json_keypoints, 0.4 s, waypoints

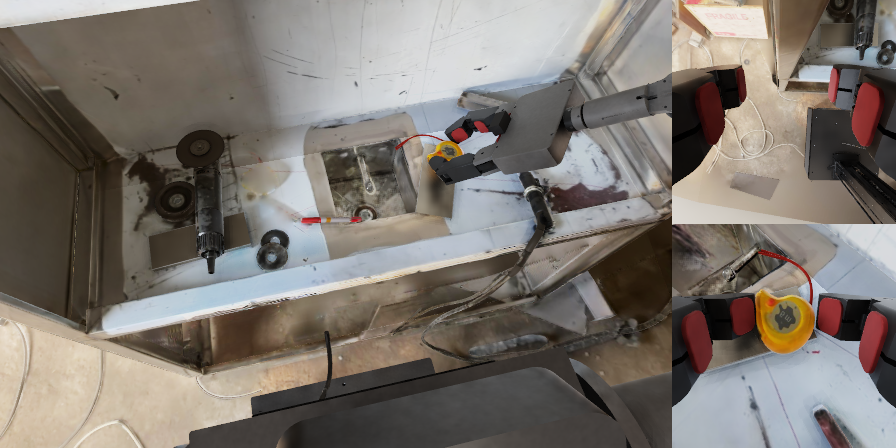R 573 -313 34, 42 48 -77, 76 -66 0, 41. L 263 491 342, 33 -5 -94, -1 -100 5, 106. Camera 70 44 840, 42 -9 -90, -21 -98 0
{"right": {"points": [522.5, -371.2, 126.4, 549.7, -293.2, 34.1, 595.8, -333.3, 34.1]}, "left": {"points": [223.8, 496.1, 455.1, 262.4, 427.6, 344.7, 263.7, 553.5, 338.9]}}

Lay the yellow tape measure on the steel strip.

{"right": {"points": [522.2, -371.0, 126.9, 538.3, -283.3, 34.6, 606.7, -342.8, 34.6]}, "left": {"points": [224.0, 496.1, 455.2, 262.6, 427.5, 344.9, 263.8, 553.4, 339.0]}}
